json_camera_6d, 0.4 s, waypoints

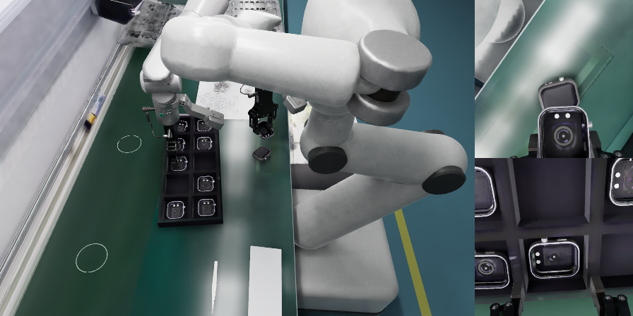R -178 -15 990, -1 64 77, 7 77 -64, 60. L 74 -94 1003, 3 77 64, -80 40 -44, 44. Camera 818, 0 -64 -77
{"right": {"position": [-0.178, -0.015, 0.990], "rotation": [0.997, -0.048, 0.058, 0.074, 0.766, -0.638], "gripper": 0.060}, "left": {"position": [0.074, -0.094, 1.003], "rotation": [0.598, 0.501, -0.626, -0.801, 0.401, -0.445], "gripper": 0.044}}

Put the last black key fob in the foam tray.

{"right": {"position": [-0.167, -0.071, 0.999], "rotation": [0.995, -0.069, 0.071, 0.098, 0.759, -0.643], "gripper": 0.060}, "left": {"position": [0.071, -0.099, 1.000], "rotation": [0.599, 0.504, -0.623, -0.801, 0.397, -0.448], "gripper": 0.029}}
